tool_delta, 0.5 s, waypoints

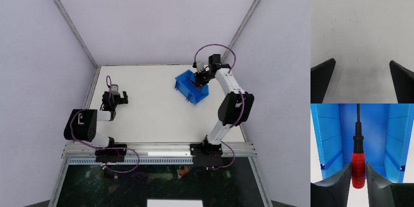R 287 706 540, -34 84 42, 81 4 58, 21. L -273 791 504, 9 35 93, 100 -5 -8, 87. Camera 844, -2 88 48, 100 2 0

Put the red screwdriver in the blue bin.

R448509582497502498479 L500500500
